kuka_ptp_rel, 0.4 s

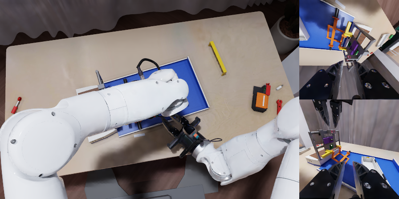R joints 1 -56 -74 -116 60 -56 -58, 388 -78 114, 78 58 -23, 59 -81 -3, 20. L joints -25 -89 37 -88 -4 16 -82, 462 65 221, 34 49 -81, -52 81 27, 22. Camera 172 15 999, 31 -4 -95, -14 -99 0

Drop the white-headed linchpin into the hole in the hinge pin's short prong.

R: PTP_REL {A1 -3.04, A2 12.69, A3 0.66, A4 12.60, A5 -13.66, A6 -2.27, A7 12.51}
R: GRIP(19.8)
L: PTP_REL {A1 -7.22, A2 2.48, A3 4.83, A4 -10.15, A5 -2.97, A6 13.03, A7 0.64}
L: GRIP(21.7)
